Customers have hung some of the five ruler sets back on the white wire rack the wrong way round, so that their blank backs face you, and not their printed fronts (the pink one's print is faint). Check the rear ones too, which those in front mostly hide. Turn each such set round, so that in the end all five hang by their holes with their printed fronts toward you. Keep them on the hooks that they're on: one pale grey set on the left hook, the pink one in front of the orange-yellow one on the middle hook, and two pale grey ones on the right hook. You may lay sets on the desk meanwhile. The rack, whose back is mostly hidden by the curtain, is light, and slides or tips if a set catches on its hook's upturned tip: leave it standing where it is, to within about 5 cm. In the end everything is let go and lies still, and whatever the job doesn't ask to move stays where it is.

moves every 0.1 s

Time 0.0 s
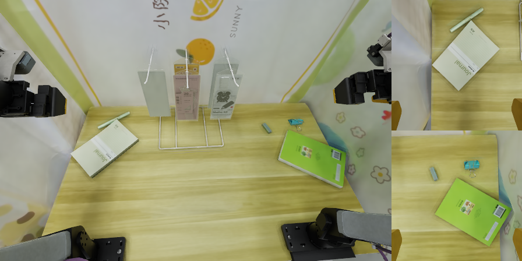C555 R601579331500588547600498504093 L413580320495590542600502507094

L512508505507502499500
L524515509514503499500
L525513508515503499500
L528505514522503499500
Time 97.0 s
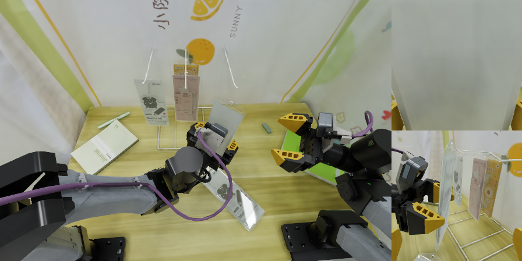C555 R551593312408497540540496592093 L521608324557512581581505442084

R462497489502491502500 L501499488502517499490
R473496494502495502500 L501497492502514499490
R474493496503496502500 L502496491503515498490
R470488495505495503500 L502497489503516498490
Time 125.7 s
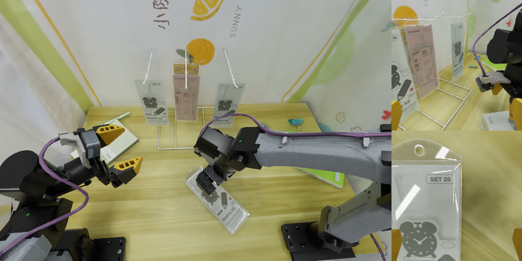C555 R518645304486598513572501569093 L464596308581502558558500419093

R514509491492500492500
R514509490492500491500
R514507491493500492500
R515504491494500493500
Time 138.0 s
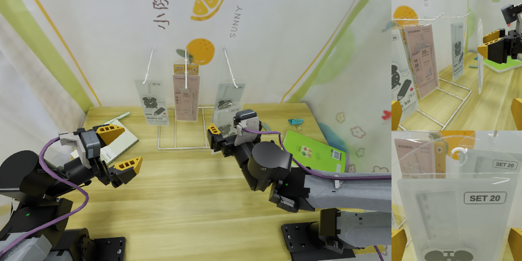C555 R524600330473506596596495527084 L464596308581502558558500419093

R516471511509508511490
R516475512506508509490
R514477512505508508490
R512476512505508508490
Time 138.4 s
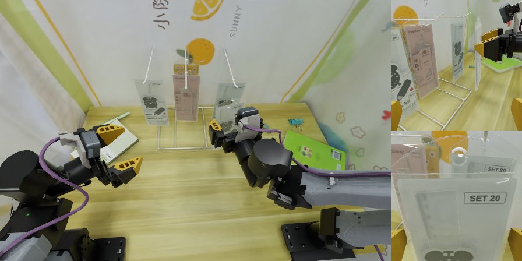C555 R525600332477505597597494524084 L464596308581502558558500419093

R511475513505508508490
R510473511506507508490
R510473508506506509490
R510473505506505509490
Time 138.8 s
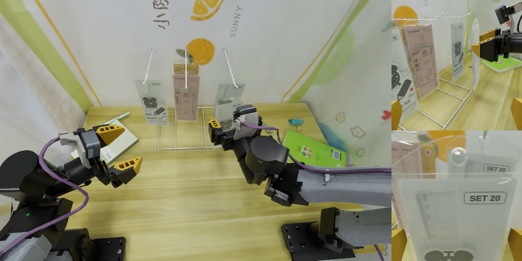C555 R526601334479505598597493522084 L464596308581502558558500419093

R510472505506505510490
R510471505506505510490
R510471505506505510490
R510471504506505510490
R509471504506505510490
R510471504506505510490
R510471504506505510490
R509471504506505510490
R509471504506505510490
R509472504506505510490
R510472504506505510490
R509472504506505510490
R509472504506505510490
R510472504506505510490
R509472504506505510490
R509472504506505510490
R509472504506505510490
R509471504506505510490
R509471504506505510490
R509473504505504510490
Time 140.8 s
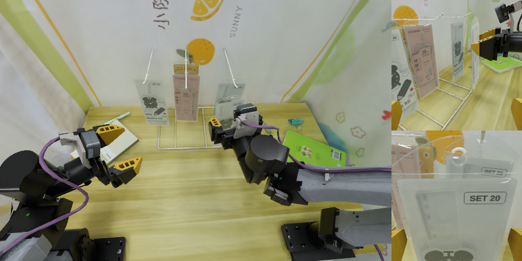C555 R526600335480504598598493520084 L464596308581502558558500419093

R509476503505504509490
R508476503505503509490
R508476502505503509490
R508476502505503509490
R508476502505503509490
R508477502505503509490
R507477502505503509490
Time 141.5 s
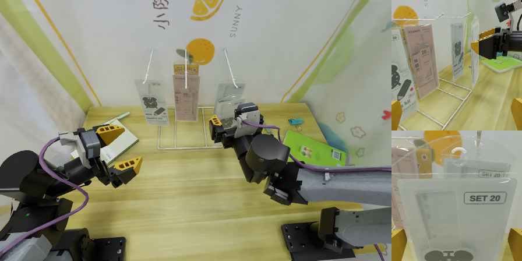C555 R526599335481503598598494519084 L464596308581502558558500419093

R507478501504503508490
R506480501504502507490
R506481501503502507490
R506481501503502507490
R505481501503502507490
R506482501503502506490
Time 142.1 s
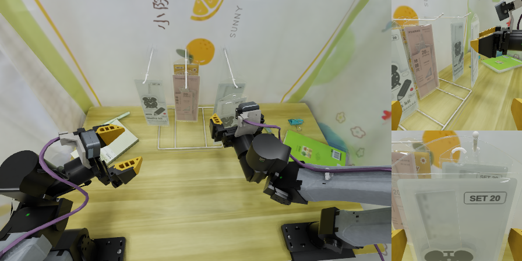C555 R526598335481502598598495519084 L464596308581502558558500419093

R506482500503502506490
R506483500503502506490
R506483500503502506490
R506483500503502506490
R506483500503502506490
R506483500503501506490
R505485500503501506490
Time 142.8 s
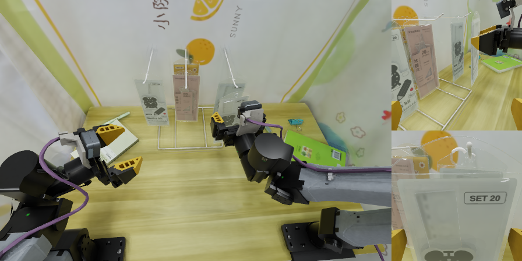C555 R527596335482501598598497518084 L464596308581502558558500419093

R503489501502501504490
R502493501501501503490
R501495501
R501495501
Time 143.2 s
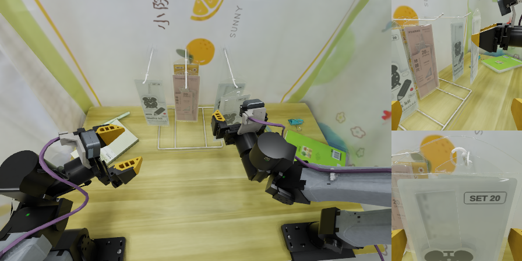C555 R528595335483500599599498517084 L464596308581502558558500419093

R501496501
R501496500
R501496500
R501496501
R501496501
R501496500
R501496500
R501496500
R501497504
R501497507501502501490
R500498508
R498500509500502501490
R497504510
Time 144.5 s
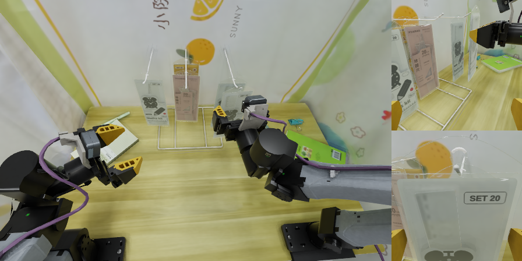C555 R529593337485498599599500515084 L464596308581502558558500419093

R497507511499502498490
R498507508
R497507504
R497506502
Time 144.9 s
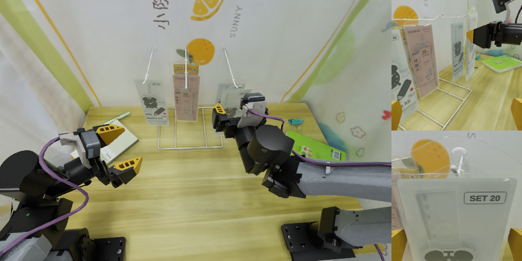C555 R529593339487499599599500513084 L464596308581502558558500419093

R497506502
R497506502
R497506502
R497504501
R498502501
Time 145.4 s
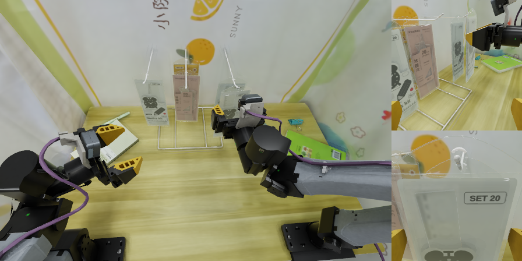C555 R528595340487500599599498513084 L464596308581502558558500419093

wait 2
R499501502
R499502504500501500490
R498502507
R498501508499501499490
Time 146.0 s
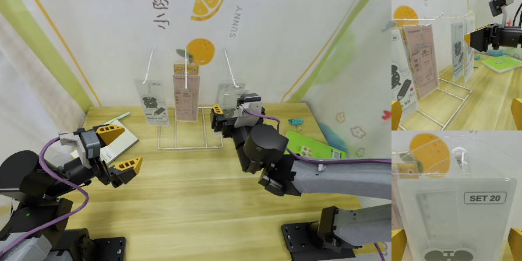C555 R528595341488500599599498512084 L464596308581502558558500419093

R499500505
R499500502
R499503500
R498503500
R498502500
R499502500
R499502500
R499502500
R499502500
R499502500
R499502500
